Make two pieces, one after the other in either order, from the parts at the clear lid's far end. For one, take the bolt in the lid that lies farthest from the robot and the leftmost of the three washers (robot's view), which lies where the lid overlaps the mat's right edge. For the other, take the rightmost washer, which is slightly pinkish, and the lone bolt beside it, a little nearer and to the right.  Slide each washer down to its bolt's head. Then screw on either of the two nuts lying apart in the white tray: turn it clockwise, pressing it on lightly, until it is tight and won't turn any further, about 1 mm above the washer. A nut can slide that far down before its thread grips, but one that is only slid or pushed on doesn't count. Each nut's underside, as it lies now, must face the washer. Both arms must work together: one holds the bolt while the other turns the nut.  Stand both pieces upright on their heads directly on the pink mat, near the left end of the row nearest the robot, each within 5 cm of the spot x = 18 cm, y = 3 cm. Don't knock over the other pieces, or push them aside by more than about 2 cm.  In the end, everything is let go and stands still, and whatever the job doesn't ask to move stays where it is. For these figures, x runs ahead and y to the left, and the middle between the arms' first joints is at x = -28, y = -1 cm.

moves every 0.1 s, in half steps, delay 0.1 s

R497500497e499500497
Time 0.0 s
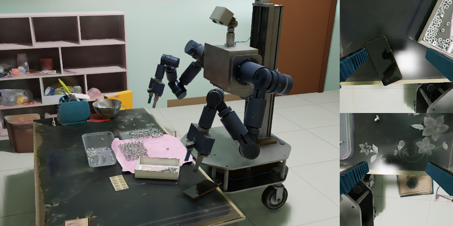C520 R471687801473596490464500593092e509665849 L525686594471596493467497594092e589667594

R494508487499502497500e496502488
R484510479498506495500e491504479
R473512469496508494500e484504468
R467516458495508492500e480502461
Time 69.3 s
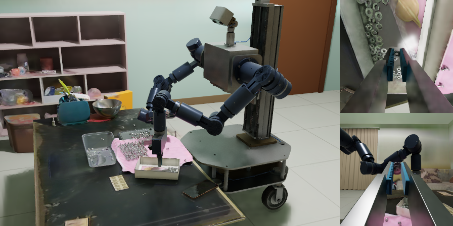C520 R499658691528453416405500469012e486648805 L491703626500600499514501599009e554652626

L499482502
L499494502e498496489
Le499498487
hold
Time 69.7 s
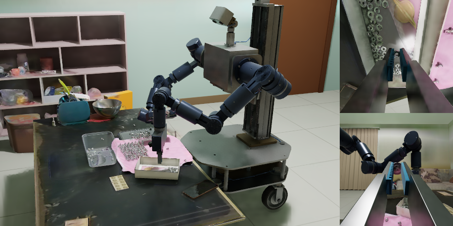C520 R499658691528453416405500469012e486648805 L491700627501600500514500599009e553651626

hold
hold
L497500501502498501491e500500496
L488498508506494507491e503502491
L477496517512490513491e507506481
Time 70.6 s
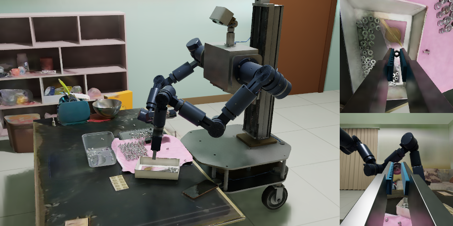C520 R499658691528453416405500469012e486648805 L481695635481597518498482598009e556653617

L475456567540478519491e526514454
L487444576546478515491e528512453
L504434582550482510491e531510452
L519428586552484502491e531508452
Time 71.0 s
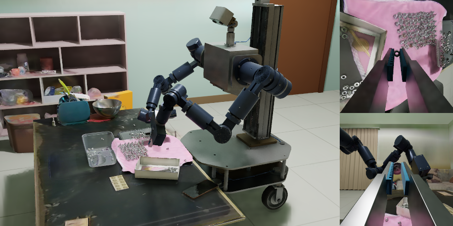C520 R499658691528453416405500469012e486648805 L478685650467585541488453587009e561656609

L537426590553488496491e532506454
L550424585550492493491e531504456
L561426578545494487491e530502460
L566432569542498484491e527500463
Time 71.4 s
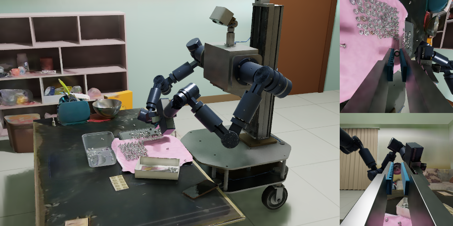C520 R499658691528453416405500469012e486648805 L486668669464565567478424561009e568657599

L564440558536500484491e524500469
L556450544530500483491e520500475
L544464531522502487491e515500482
L528480517512502492491e509498488
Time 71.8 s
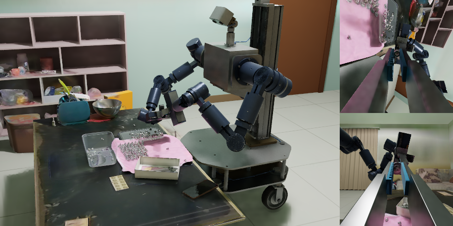C520 R499658691528453416405500469012e486648805 L499656680471550582468414540009e573657593

L511492506e504498495
hold
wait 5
L499502504
L497502507
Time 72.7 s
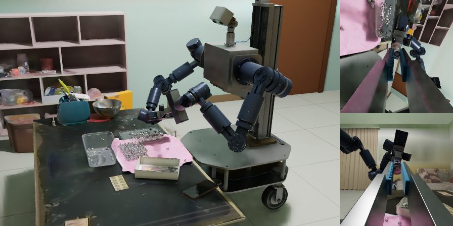C520 R499658691528453416405500469012e486648805 L502654682473547584466414538009e574657592

L499502508
L500502506
L498504506
L498504506
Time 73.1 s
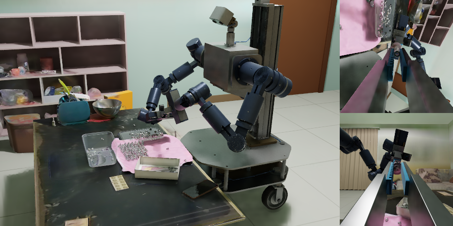C520 R499658691528453416405500469012e486648805 L501655683473547584466414538009e573657593

L499502504
L499502504
L499502504
L500502504
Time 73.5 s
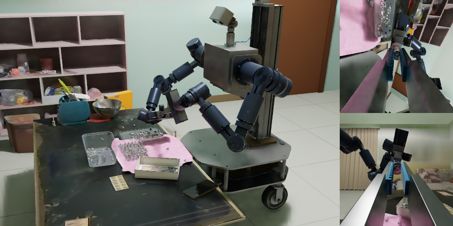C520 R499658691528453416405500469012e486648805 L501655684473547584466414538009e573658594

L499502504
L499500504
L499502504
L499502504
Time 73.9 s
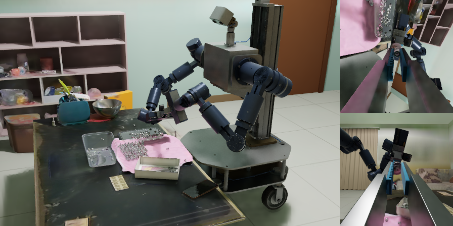C520 R499658691528453416405500469012e486648805 L501656685473547584466414538009e573658594

L499502504
L499502504
L499502504
hold
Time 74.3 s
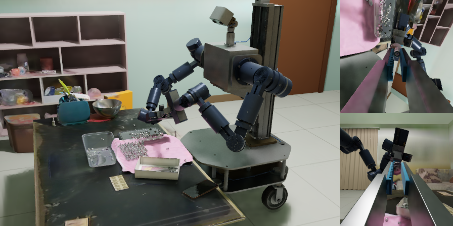C520 R499658691528453416405500469012e486648805 L501656686473547584466414538009e573658595

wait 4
L499502502
L499504504
L499502504
L499502504
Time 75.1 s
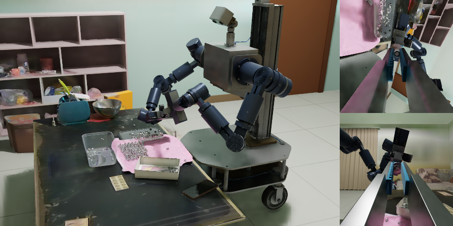C520 R499658691528453416405500469012e486648805 L500657687473547584466414538009e572658595

L499504504
L499502504
hold
hold
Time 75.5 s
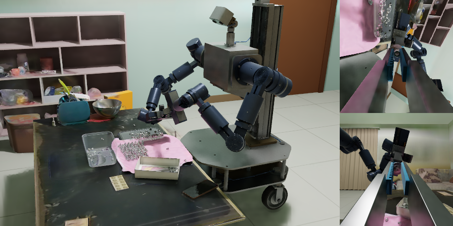C520 R499658691528453416405500469012e486648805 L500657687473547584465414538009e572658596

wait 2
L499502502
L499502504
L499502504
L497502503
L497502503
hold
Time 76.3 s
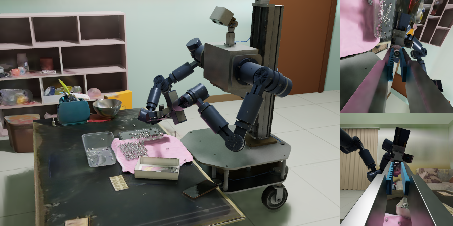C520 R499658691528453416405500469012e486648805 L500658688473547584465414537009e572659596

L499502504
L499502504
L499502504
hold
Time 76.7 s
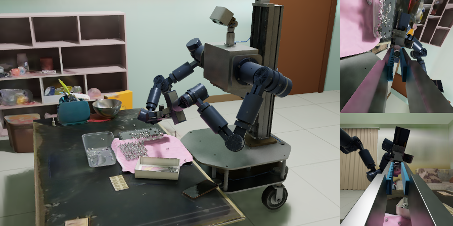C520 R499658691527453416405500469012e486648806 L499658689473547584465414538009e572659597

hold
hold
hold
hold
L499502502
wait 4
L499502504
L499502504
hold
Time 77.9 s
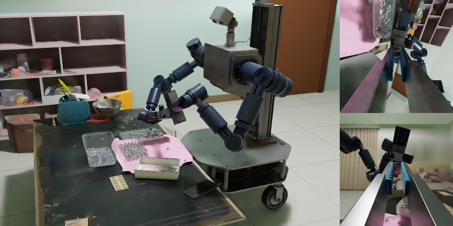C520 R499658691527453416405500469012e486648805 L499658690473547584465414538009e572659597

L499502504
L499502504
hold
hold
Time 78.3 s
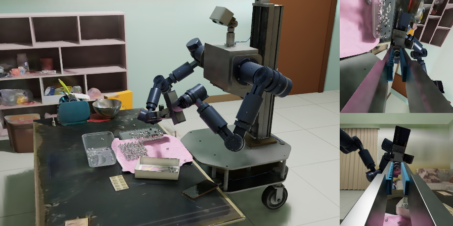C520 R499658691527453416405500469012e486648806 L499659690473548584465414538009e571659598

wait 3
L499502504
L498502506
L500502504
L501500503488522538491
L501500503475542578491
L499500502473546584491
